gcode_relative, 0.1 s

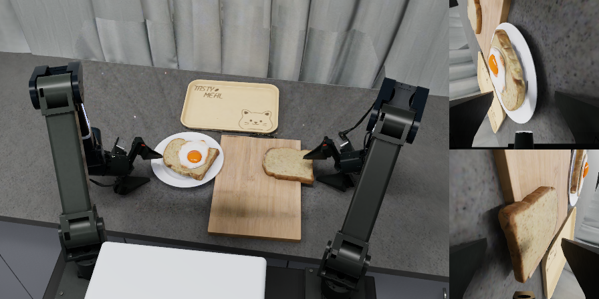R 386 -224 44, 18 83 -53, 14 51 85, 84. L 345 207 42, 44 -71 -54, -31 44 -84, 84. Camera -422 -67 1015, 66 7 -75, 10 -100 0

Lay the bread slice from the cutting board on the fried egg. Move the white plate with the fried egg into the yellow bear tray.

T1 G91 G1 X-0.1 Y0.1 Z-2.0
T2 G91 G1 X0.2 Y0.1 Z-2.1
